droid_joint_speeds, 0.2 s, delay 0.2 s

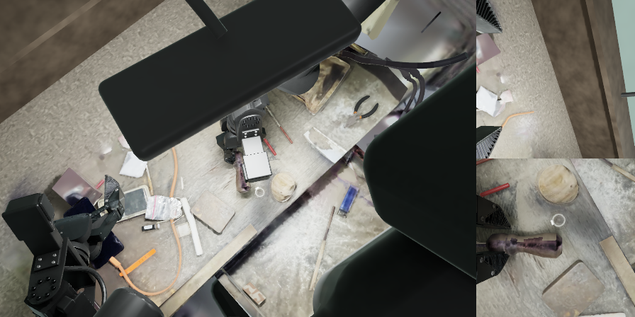R joints -93 -11 130 -99 -12 12 44, 316 45 56, -11 8 -99, 34 94 4, 29. L joints 21 12 27 -153 -7 71 -48, 377 329 247, 79 -22 -57, -27 -96 -1, 108. Camera 114 169 906, 23 -14 -96, -53 -85 0

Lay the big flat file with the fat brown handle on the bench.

[0.08, 0.16, 0.00, 0.41, 0.14, -0.43, 0.06, 1.00, 0.00, 0.00, 0.00, 0.00, 0.00, 0.00, 0.00, 0.00]
